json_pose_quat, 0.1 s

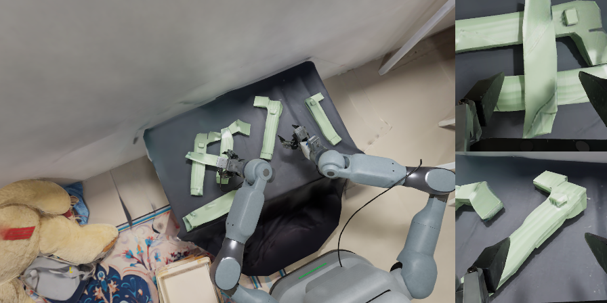R 685 -156 131, 74 10 -67, 14 -99 0, 80. L 693 167 136, 44 30 -85, 74 -66 15, 76. Camera 491 239 1496, 17 -9 -98, -46 -89 0
{"right": {"position": [0.685, -0.156, 0.131], "rotation": [0.028, -0.910, -0.067, -0.407], "gripper": 0.080}, "left": {"position": [0.693, 0.167, 0.136], "rotation": [0.044, -0.868, -0.412, -0.274], "gripper": 0.076}}

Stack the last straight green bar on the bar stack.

{"left": {"position": [0.694, 0.169, 0.137], "rotation": [0.043, -0.866, -0.414, -0.276]}}
